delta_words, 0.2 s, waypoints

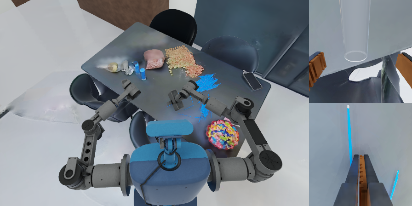R 105 1100 649, -17 92 35, -39 -38 84, 0. L -221 1047 708, -14 90 41, 30 43 -85, 68. Camera 1114, -2 86 51, 100 2 0

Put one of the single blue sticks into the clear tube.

R right 6 down 1 near 10 cw 2 L right 1 up 2 away 1 tipaway 0
